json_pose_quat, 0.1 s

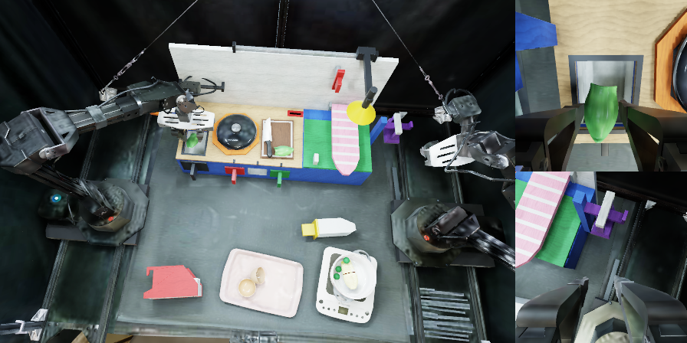R 150 -382 275, 48 18 -86, 32 -95 -1, 25. L 211 240 131, 1 -1 -100, -1 -100 1, 33. Camera -230 26 990, 38 1 -93, 6 -100 1
{"right": {"position": [0.150, -0.382, 0.275], "rotation": [0.049, -0.951, -0.156, -0.263], "gripper": 0.025}, "left": {"position": [0.211, 0.240, 0.131], "rotation": [0.004, 1.000, -0.007, 0.004], "gripper": 0.033}}

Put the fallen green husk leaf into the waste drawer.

{"right": {"rotation": [0.049, -0.951, -0.155, -0.263], "gripper": 0.026}, "left": {"position": [0.214, 0.240, 0.131], "rotation": [0.009, 1.000, 0.001, 0.006], "gripper": 0.000}}
